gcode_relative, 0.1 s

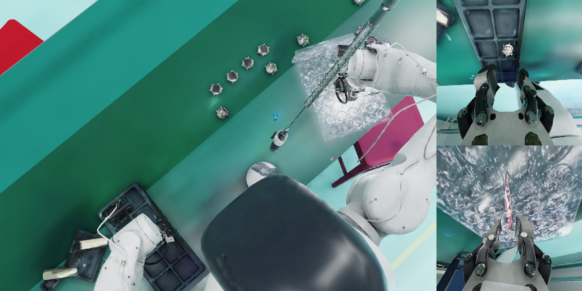R 221 -559 33, 1 -1 -100, -70 -71 0, 28. L 270 184 132, 0 0 -100, -3 -100 0, 42. Camera 184 14 1335, 13 -11 -98, -66 -75 0

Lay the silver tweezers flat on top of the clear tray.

T1 G91 G1 X-1.0 Y-0.1 Z3.1 A0.0 B0.0 C0.0 S28.2
T2 G91 G1 X0.0 Y0.0 Z0.0 A0.0 B0.0 C0.0 S41.1
